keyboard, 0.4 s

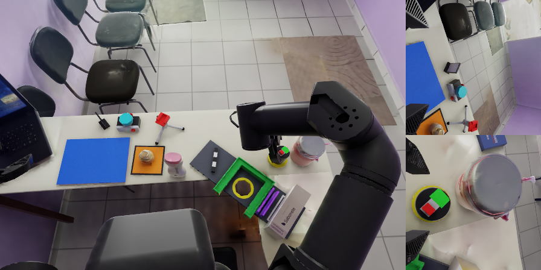R 282 836 356, 42 90 -7, -16 0 -99, 81. L -520 640 276, 29 58 76, 93 0 -36, 103. Camera 919, 0 89 45, 100 0 0

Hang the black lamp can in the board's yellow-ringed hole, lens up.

R> d12 f26 s3 x1
